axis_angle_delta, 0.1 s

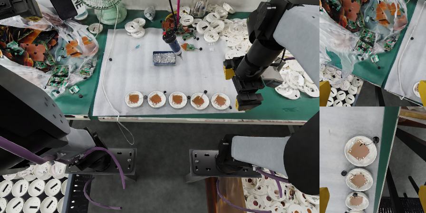R 191 -209 336, 0 1 -100, -99 -13 0, 93. L 237 343 523, 44 18 -88, 40 -92 1, 93. Camera -85 9 768, 45 1 -89, 2 -100 0

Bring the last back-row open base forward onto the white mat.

right position: -0.2 -0.1 0.4; rotation: -0.34 0.73 -0.59 0.7; gripper: 9.3
left position: 0.0 0.0 0.0
